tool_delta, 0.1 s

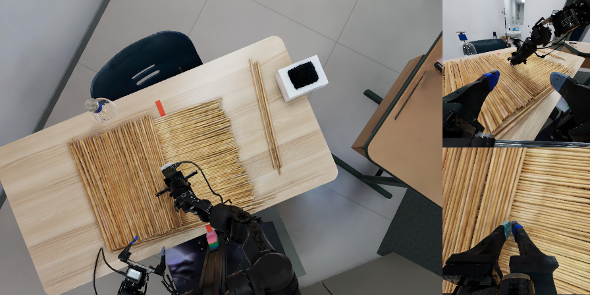R -188 1334 -36, -40 78 49, 85 13 50, 0. L -238 1221 -277, 36 -3 93, 93 -3 -36, 91. Camera 1356, 0 100 4, 100 0 0

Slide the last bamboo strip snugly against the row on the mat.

R503507489498499501500
